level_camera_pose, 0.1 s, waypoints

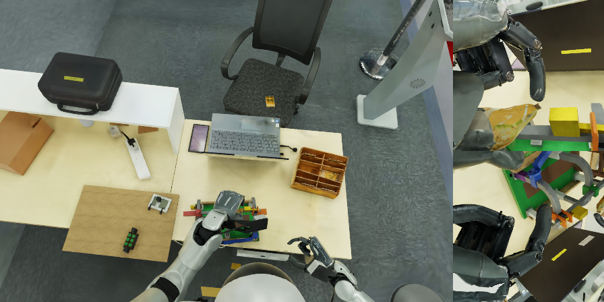R 234 1082 171, -95 30 9, -4 -39 92, 37, tips 26 106 128, 18 149 137, 2 107 74, -19 110 78, -39 109 74. L 73 1110 334, 27 96 10, -10 13 -99, 8, tips 56 -119 109, 55 -134 126, 28 -105 68, 7 -114 72, -12 -119 68. Camera 1320, 1 89 46, 100 -1 0
R558771293405530509496461592037t500500500i500500500m500500500r500500500l500500500 L518778334527596510490513401008t500500500i500500500m500500500r500500500l500500500

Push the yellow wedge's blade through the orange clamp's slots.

R558771293405530509496461592040t500501500i500498500 L515777333531594514488519403000t500497497i499504498
